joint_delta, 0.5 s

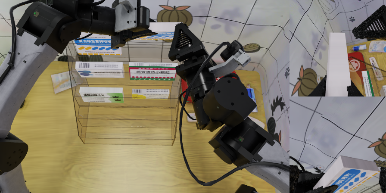R joints 44 61 56 12 33 56, 319 -128 422, 98 19 10, 18 -47 -86, 94. L joints -32 112 130 -48 45 49, 363 -53 405, 15 -92 -37, -90 2 -43, 18. Camera -47 -26 869, 45 -1 -89, -1 -100 1

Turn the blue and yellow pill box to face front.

R500500500500500500501 L505534556457523504496
